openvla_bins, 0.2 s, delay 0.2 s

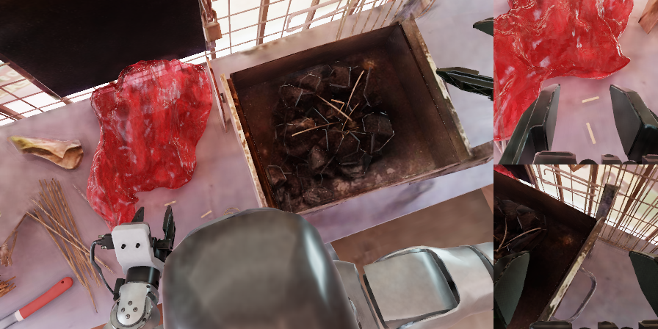R 283 -149 487, -61 -40 68, 66 -73 18, 82. L -153 81 630, 1 -77 64, 100 -4 -6, 41. Camera 691, 0 -18 -98

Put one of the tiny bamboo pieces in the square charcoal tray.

128 128 128 128 128 128 255 131 132 134 126 123 115 126
